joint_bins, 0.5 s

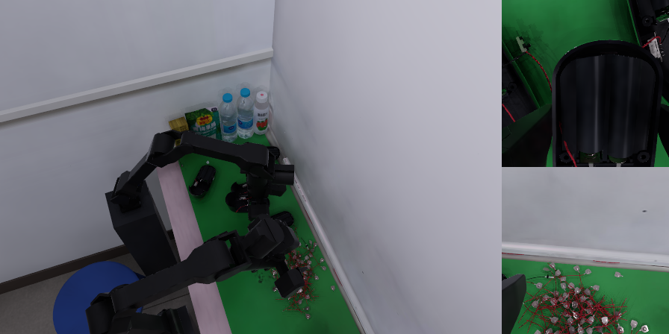R joints 1 70 73 -43 0 -1, 356 -225 278, 77 1 -64, 2 -100 1, 86. L joints -28 125 107 -72 0 -8, 375 32 72, 1 -1 -100, -34 -94 0, 55. Camera 122 -499 1166, 22 50 -83, 92 -39 1

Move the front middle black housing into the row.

128 128 128 128 128 128 255 135 149 151 126 128 108 149
